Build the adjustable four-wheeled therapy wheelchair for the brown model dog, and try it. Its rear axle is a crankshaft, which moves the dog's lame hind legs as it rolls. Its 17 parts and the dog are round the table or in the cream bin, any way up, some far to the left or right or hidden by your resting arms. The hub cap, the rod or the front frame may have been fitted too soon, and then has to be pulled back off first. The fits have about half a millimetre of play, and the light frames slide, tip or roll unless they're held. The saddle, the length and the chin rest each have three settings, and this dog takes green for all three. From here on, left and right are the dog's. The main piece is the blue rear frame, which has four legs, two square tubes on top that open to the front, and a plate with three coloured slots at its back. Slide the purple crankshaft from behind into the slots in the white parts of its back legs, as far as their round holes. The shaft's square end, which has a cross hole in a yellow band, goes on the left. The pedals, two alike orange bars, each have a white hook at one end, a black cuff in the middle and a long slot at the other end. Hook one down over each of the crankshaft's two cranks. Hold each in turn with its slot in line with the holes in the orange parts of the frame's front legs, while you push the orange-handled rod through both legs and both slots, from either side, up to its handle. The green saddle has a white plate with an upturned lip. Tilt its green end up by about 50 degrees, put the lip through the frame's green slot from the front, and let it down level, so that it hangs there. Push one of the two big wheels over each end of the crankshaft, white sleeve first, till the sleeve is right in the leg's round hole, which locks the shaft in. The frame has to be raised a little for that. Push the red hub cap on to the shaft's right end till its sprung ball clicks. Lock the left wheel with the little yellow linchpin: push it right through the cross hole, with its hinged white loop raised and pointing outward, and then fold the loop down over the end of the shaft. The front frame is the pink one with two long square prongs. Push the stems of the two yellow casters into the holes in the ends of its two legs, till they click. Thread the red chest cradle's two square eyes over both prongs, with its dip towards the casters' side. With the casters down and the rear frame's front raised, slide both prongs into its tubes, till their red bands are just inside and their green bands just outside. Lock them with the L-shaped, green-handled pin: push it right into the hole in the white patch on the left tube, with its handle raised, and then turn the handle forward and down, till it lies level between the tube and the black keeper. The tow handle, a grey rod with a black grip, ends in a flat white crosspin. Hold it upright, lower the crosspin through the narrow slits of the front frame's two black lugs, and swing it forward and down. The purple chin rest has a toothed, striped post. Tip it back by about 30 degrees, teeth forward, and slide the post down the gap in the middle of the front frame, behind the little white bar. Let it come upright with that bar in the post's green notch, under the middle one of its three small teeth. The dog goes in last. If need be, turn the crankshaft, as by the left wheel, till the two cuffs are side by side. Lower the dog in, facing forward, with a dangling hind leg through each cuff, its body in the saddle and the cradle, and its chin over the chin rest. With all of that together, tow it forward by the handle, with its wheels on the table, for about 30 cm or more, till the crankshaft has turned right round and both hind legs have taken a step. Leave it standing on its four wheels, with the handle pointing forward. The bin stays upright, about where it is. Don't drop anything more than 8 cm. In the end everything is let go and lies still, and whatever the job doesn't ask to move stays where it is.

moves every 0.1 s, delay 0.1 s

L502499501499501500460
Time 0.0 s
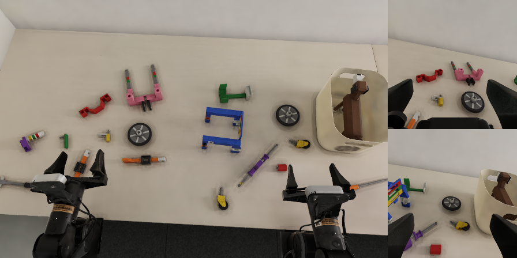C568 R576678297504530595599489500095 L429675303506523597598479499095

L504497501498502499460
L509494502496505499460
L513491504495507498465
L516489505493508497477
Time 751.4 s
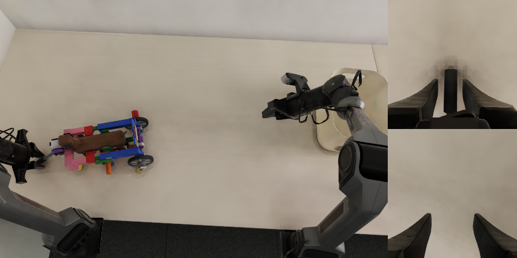C568 R559702339448585508585551511051 L382713311523597503478502598031

L489467501502500502500
L486460501505499506500
L484456500508499508500
L484455500510499510500
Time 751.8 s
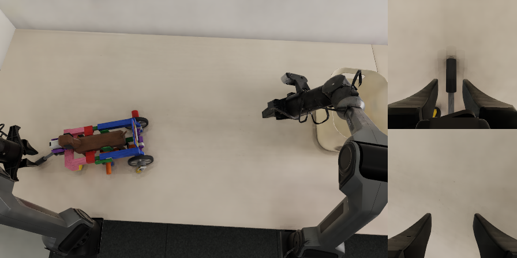C568 R559702339448585508585551511051 L380702310520598506478498598031

L484455500511500510500
L486463501510500509500
L489470502508500507500
L492482503506500504500
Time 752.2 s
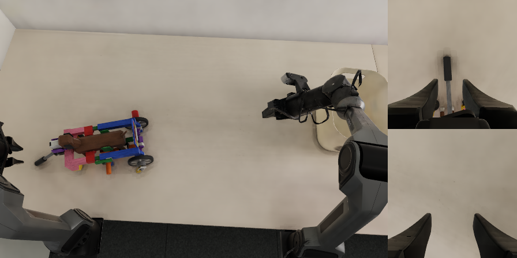C568 R559702339448585508585551511051 L376691309511598515478487597031

L494489503504500503500
L495493503503500502500
L495494504
L495494504
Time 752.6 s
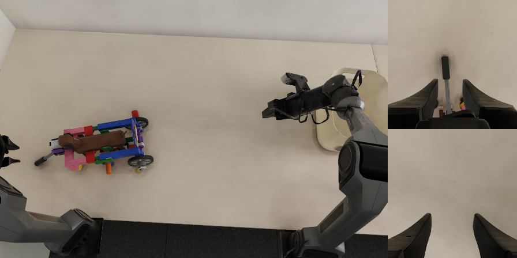C568 R559702339448585508585551511051 L376689309510598517479486597031

L495494504
L496495503
L498497502
hold
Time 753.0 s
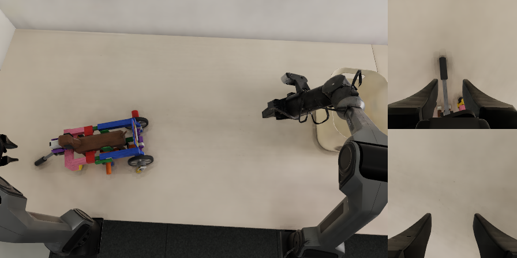C568 R559702339448585508585551511051 L375688310509598518479484596031

hold
hold
hold
hold
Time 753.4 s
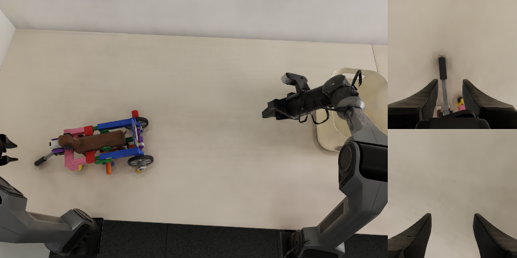C568 R559702339448585508585551511051 L375688310509598519479484596031

hold
hold
hold
hold
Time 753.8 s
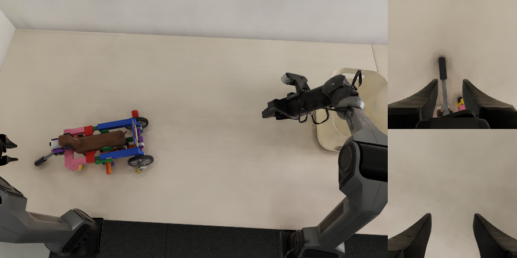C568 R559702339448585508585551511051 L375688310509598519479484596031

hold
hold
hold
hold
